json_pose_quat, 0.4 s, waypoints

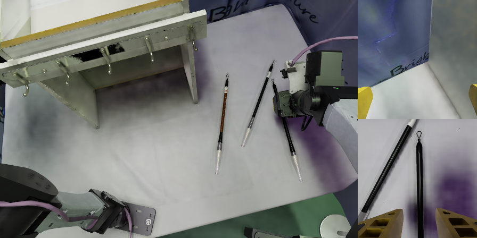R 373 -170 67, 38 14 -91, 32 -95 -1, 32. L 273 508 305, 84 2 -55, 0 -100 -3, 94. Camera 60 -6 719, 31 17 -93, 20 -97 -11
{"right": {"position": [0.373, -0.170, 0.067], "rotation": [0.038, -0.966, -0.156, -0.204], "gripper": 0.032}, "left": {"position": [0.273, 0.508, 0.305], "rotation": [0.014, -0.879, 0.008, -0.476], "gripper": 0.094}}

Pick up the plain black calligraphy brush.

{"right": {"position": [0.360, -0.173, 0.011], "rotation": [0.016, -0.985, -0.158, -0.070]}}
